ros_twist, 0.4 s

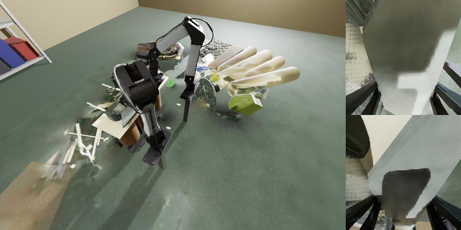R 243 -113 471, 7 24 -97, -100 1 -7, 76. L 247 118 467, 6 2 -100, -100 2 -6, 76. Camera -187 459 1076, 25 -53 -81, -90 -43 0

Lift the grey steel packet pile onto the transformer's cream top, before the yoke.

right_twist: {linear: {x: 0.007, y: -0.003, z: -0.025}, angular: {x: 0.01, y: -0.02, z: 0.00}}
right_gripper: {position: 0.036}
left_twist: {linear: {x: 0.006, y: -0.011, z: -0.016}, angular: {x: -0.06, y: -0.04, z: -0.02}}
left_gripper: {position: 0.035}
